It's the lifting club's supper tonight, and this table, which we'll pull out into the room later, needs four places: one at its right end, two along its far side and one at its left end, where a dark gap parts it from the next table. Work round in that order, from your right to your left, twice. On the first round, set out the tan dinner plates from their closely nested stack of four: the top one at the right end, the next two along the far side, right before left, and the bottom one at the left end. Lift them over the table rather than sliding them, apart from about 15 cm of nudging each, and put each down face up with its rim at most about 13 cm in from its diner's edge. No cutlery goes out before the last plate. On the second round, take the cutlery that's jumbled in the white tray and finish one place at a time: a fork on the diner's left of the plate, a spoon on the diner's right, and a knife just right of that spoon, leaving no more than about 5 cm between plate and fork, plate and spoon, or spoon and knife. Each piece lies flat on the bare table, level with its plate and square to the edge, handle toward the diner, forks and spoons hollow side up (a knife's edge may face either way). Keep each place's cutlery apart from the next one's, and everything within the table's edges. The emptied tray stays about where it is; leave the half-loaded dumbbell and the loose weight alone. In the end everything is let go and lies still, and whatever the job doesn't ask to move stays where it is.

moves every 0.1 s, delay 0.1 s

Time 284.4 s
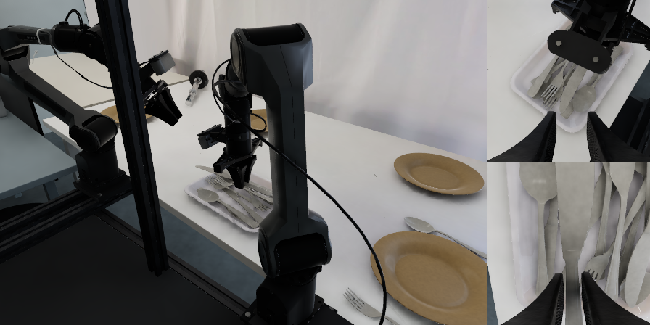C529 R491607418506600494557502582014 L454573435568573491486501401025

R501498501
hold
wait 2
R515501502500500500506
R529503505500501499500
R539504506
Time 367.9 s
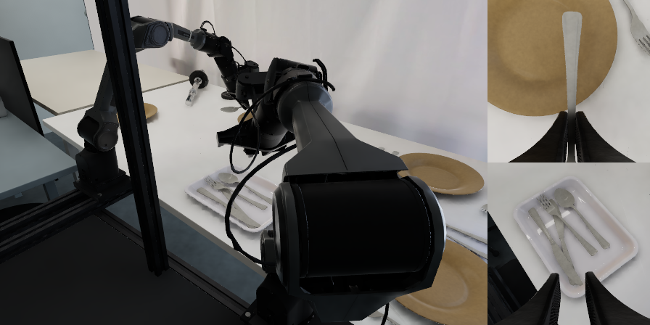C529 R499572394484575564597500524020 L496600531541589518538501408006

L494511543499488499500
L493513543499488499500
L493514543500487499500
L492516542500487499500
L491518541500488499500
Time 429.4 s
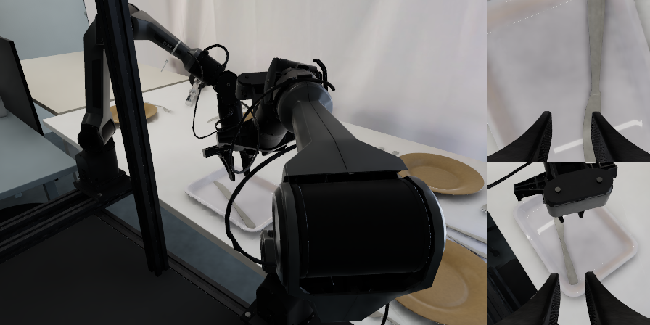C529 R499572394484575564597500524020 L490609428512596475410500457032

L492502486
L498502494
L501502497
L501502498
L501502498
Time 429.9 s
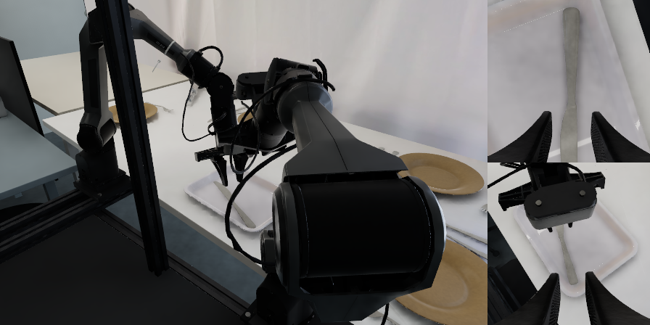C529 R499572394484575564597500524020 L487609423511596474410498457032

L501502498
L500502499
hold
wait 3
L502512496498500499500
L503521493496500498500
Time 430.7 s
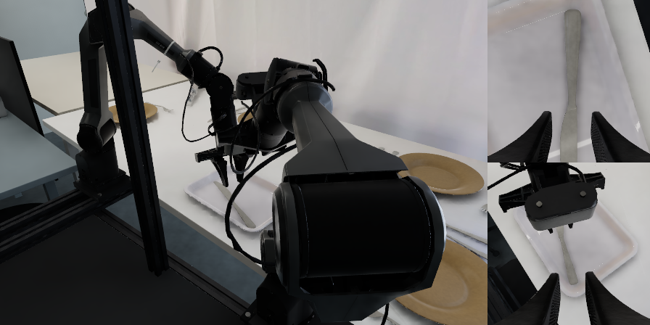C529 R499572394484575564597500524020 L487610423512596473411498455032

L503522493496501498500
L503522493497501499495
L503519494498501499495
L503518495
L501516496499502499500
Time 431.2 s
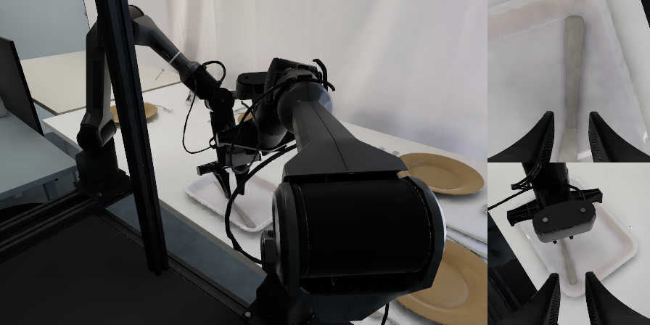C529 R499572394484575564597500524020 L488617420514594469411498454028

L500511497
L500509498
L501509498
L501511497
L500511497
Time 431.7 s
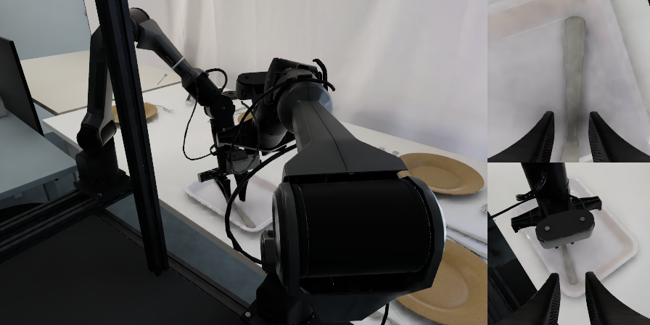C529 R499572394484575564597500524020 L489621419515593467411499454028

L500510497
L500507498
L499506499
L499504500
L499503500
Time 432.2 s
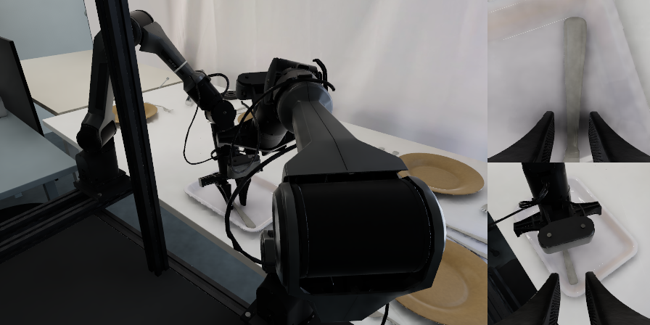C529 R499572394484575564597500524020 L489623418515593467411499454028

L498503500
L498503500
L499503500
L499502500
hold
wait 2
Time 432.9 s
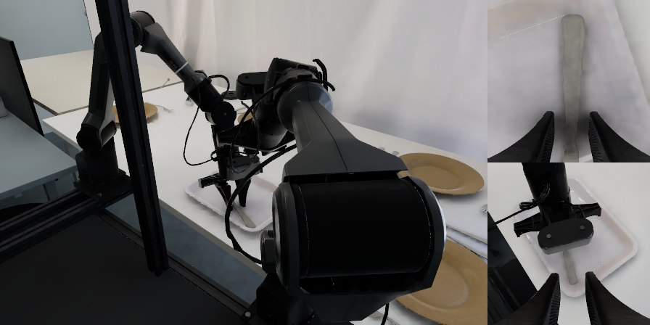C529 R499572394484575564597500524020 L489624418515593468411498455028

L500500500500500500473
L500500500500500500473
L500500500500500500488
L500500500500500500488
L500500500500500500488
L500493500
L500487500
L500479500
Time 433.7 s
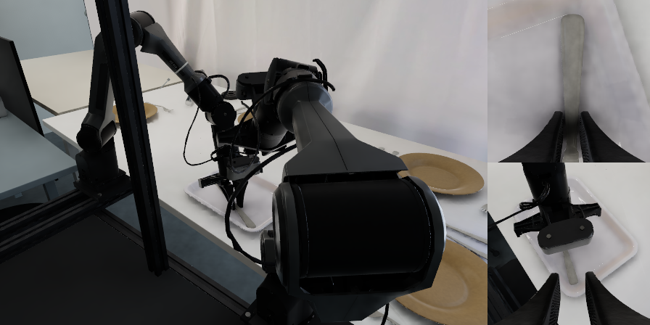C529 R499572394484575564597500524020 L489624418514594468411498455014

L502471501
L504460500
L505453500
L504464501
L503477502
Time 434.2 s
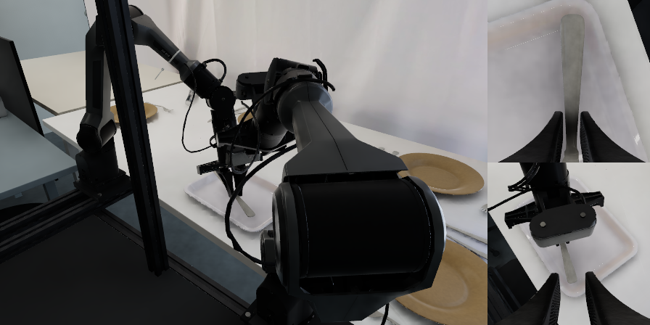C529 R499572394484575564597500524020 L489614417514594468410498456014

L503488502
L503491502
L504491501
L504491501
L504492501
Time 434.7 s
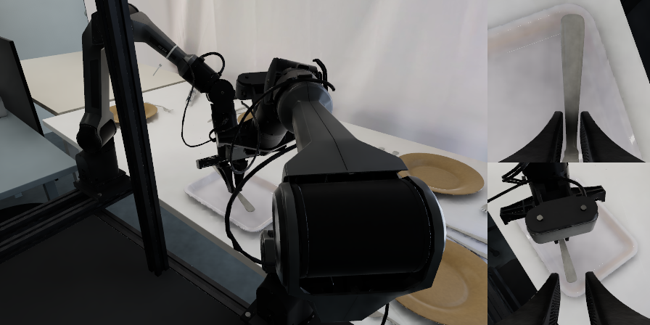C529 R499572394484575564597500524020 L489611417513594468410498456014

L503495501
L501497501
hold
hold
hold
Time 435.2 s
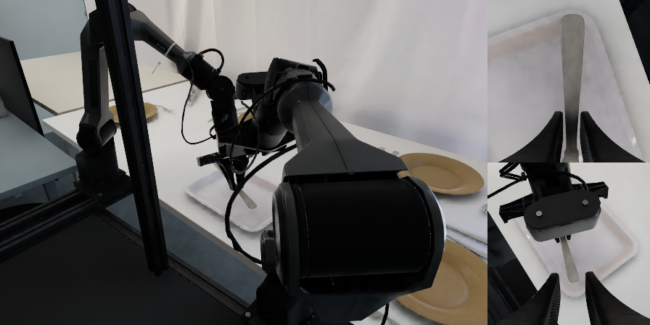C529 R499572394484575564597500524020 L489609417515594468410499456014

hold
L501501502500499501490
L503501509500495501490
L507502520500491501490
L510503533501485502490
L512504545502480502490
L512505556502475503490
L511507567502471504490
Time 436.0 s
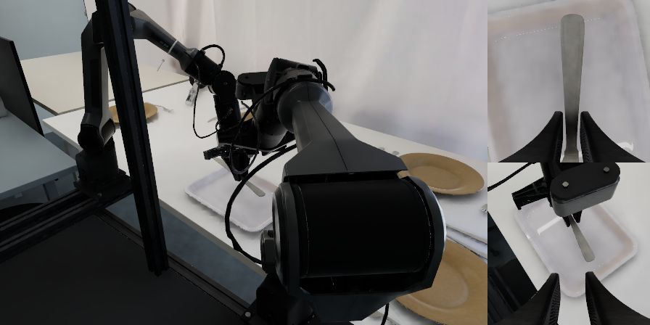C529 R499572394484575564597500524020 L493608429519594472420499440014

L507509578502466505490
L502509587501462505490
L494509595501459505490
L485508601501456505490
L474507606501454504490
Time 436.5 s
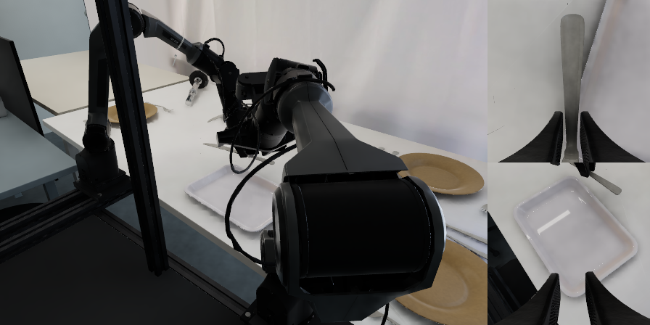C529 R499572394484575564597500524020 L494610464526596487461498408014

L462507609501451504490
L450506609501450504490
L437506607501448503490
L424505602501447502490
L412504595501446502490
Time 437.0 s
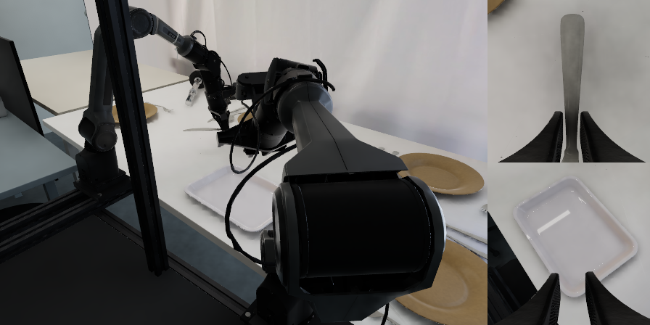C529 R499572394484575564597500524020 L475610509524597508532500405014

L402503588502446501490
L393503578502446501490
L386503566502447500490
L381503553502447500490
L378503539503449500490
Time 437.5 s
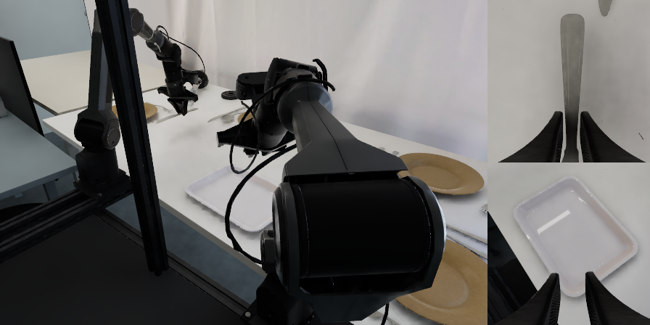C529 R499572394484575564597500524020 L432609542509597525590503456014

L379502527503451500490
L381502515503453500490
L386502505504456500490
L393503495503459500490
L401504488503462500490
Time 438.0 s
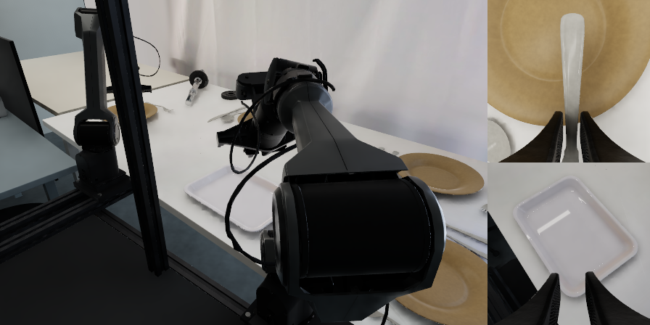C529 R499572394484575564597500524020 L383608550489595529597503525014

L412504484503466500490
L423504481503470500490
L435504480503475501490
L448504482502480501490
L461504487502485501490
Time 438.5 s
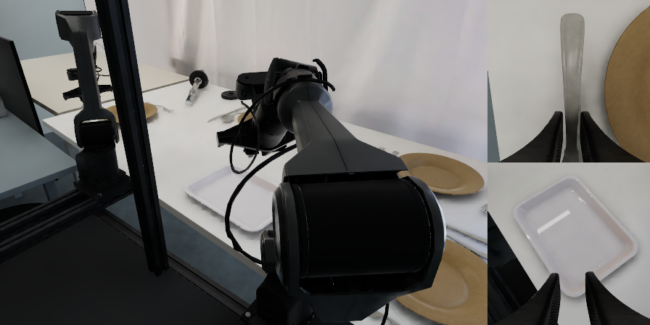C529 R499572394484575564597500524020 L349608542476594524575502566014

L475504493501491501490
L487504498501496500490
L494504501
L497505502
L498505502
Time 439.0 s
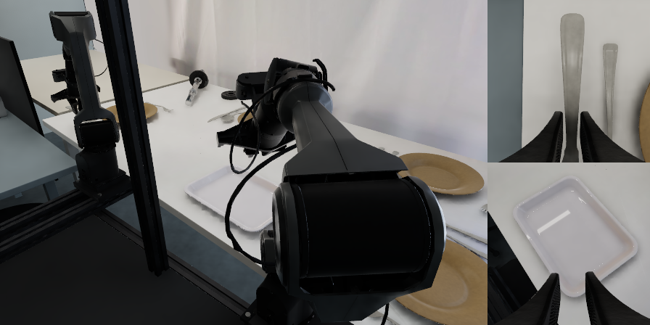C529 R499572394484575564597500524020 L342608539473594523567501574014

L498505502
L499504502
L499502502
hold
hold
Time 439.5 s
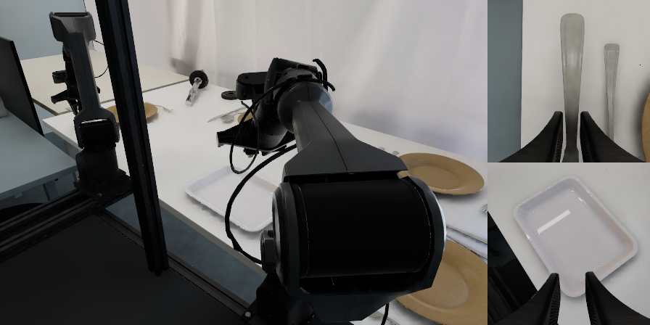C529 R499572394484575564597500524020 L341609539473594523567501574014

hold
hold
L500511500500500500506
L500522500
L500530499
L501535496
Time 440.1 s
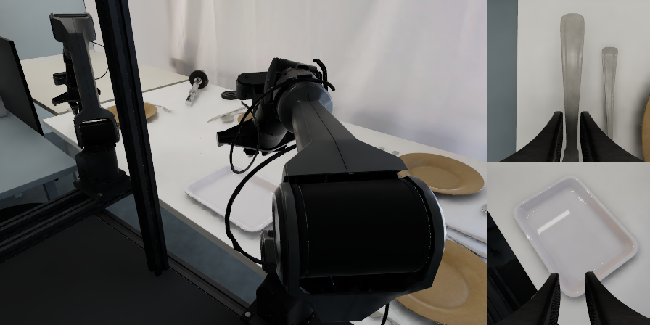C529 R499572394484575564597500524020 L341612541473593525568500574014

L502535496
L502534497
L502522497
L502512497
L503504497
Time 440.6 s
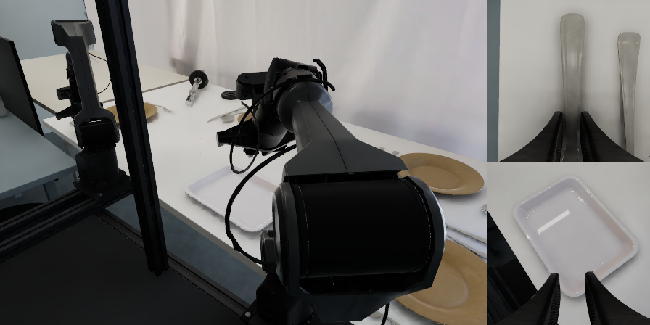C529 R499572394484575564597500524020 L341624540473593524567500574014

L503502498
L503503497
L503503497
L503502498499500500515
L502501499499500500515
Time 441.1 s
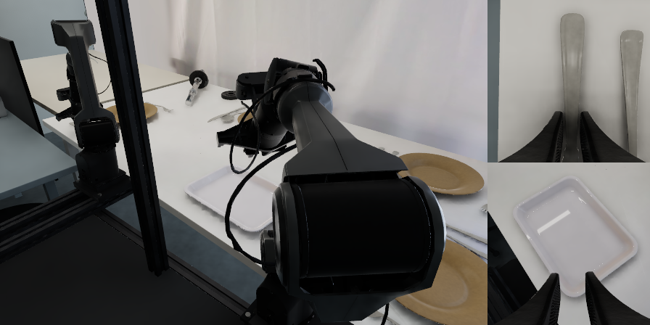C529 R499572394484575564597500524020 L341625540473593524567501574017

L501500499499500500509
hold
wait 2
L501490499
L500480499
L500468500
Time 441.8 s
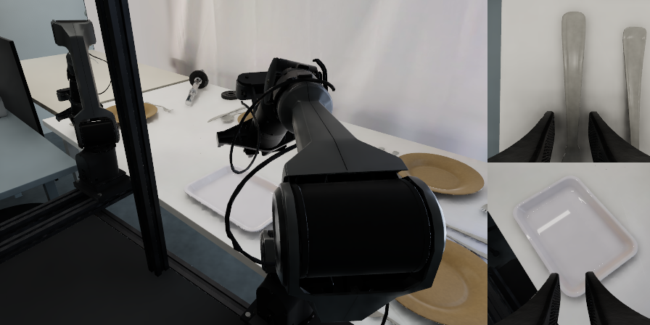C529 R499572394484575564597500524020 L341625539473594522567502575028

L499458503
L499450504
L500447503
L500462502
L501478502
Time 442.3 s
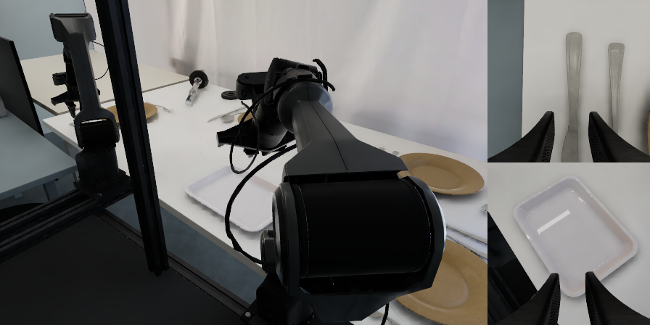C529 R499572394484575564597500524020 L341609539472594522567503574028

L500491502
L500494502
L500494502
L500494502
L499495502
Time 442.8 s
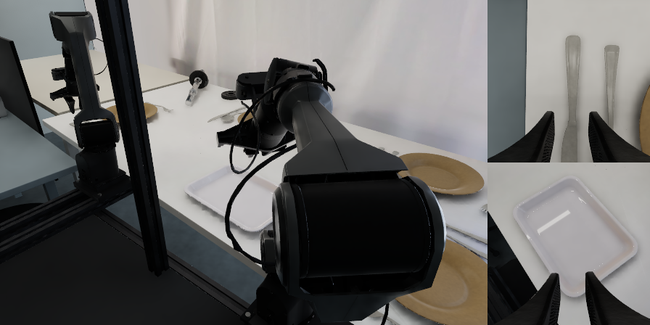C529 R499572394484575564597500524020 L341607539473594521567502574028

L499495502
L499497501
hold
hold
hold
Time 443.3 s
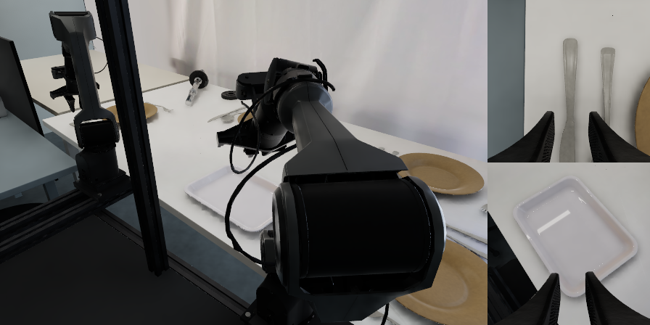C529 R499572394484575564597500524020 L341605540473594523567502574028

hold
hold
hold
hold
hold
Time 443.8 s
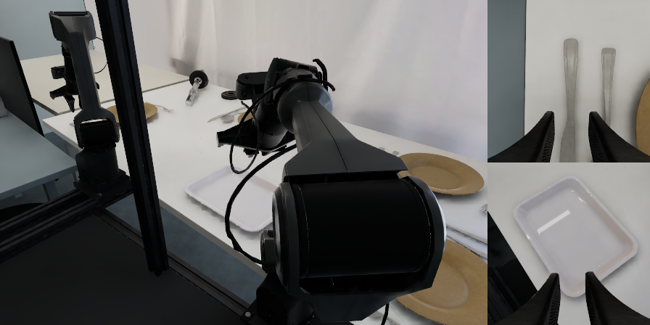C529 R499572394484575564597500524020 L341605540473594522567502574028

hold
hold
hold
hold
hold
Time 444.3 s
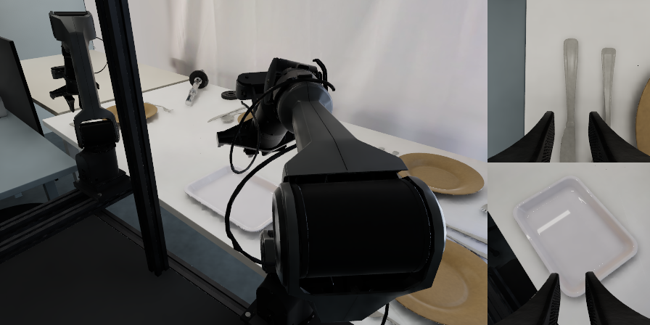C529 R499572394484575564597500524020 L341605540473594522567502574028

done
